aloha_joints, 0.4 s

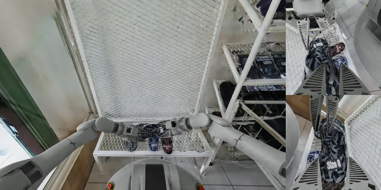R joints -47 -40 -40 -86 -18 3 43, 453 -56 179, 43 59 -68, 81 7 58, 84. L joints 52 41 35 -85 18 -14 -48, 403 56 170, 33 -66 -68, -81 17 -56, 40. Base. Camera -127 24 814, 86 5 -51, 4 -100 -4
[0.905, 0.713, 0.602, -1.477, 0.322, -0.252, -0.831, 0.33, -0.827, -0.700, -0.691, -1.505, -0.322, 0.050, 0.744, 0.70, 0.000, 0.000, 0.000]

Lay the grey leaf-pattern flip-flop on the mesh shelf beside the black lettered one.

[0.903, 0.713, 0.604, -1.474, 0.322, -0.256, -0.831, 0.34, -0.835, -0.705, -0.688, -1.517, -0.319, 0.043, 0.746, 0.36, 0.000, 0.000, 0.000]
